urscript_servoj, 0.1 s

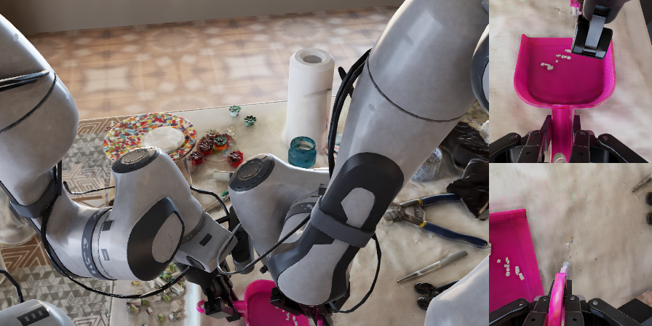R joints 8 -5 32 -164 -20 144 75, 244 -152 44, -3 -35 -94, -31 -89 34, 11. L joints 34 22 -66 -160 1 176 66, 296 -8 39, -6 -36 -93, -99 13 2, 27. Camera -349 82 887, 76 -13 -63, -17 -99 0
servoj([0.1426, -0.0850, 0.5671, -2.8627, -0.3503, 2.5116, 1.3168]) # right
rq_move(224) # right
servoj([0.5851, 0.3762, -1.1561, -2.7857, 0.0124, 3.0771, 1.1479]) # left
rq_move(176) # left

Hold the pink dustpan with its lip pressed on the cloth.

servoj([0.1499, -0.0818, 0.5649, -2.8625, -0.3149, 2.5510, 1.3006]) # right
rq_move(254) # right
servoj([0.5595, 0.3910, -1.1316, -2.7838, 0.0151, 3.0915, 1.1527]) # left
rq_move(254) # left
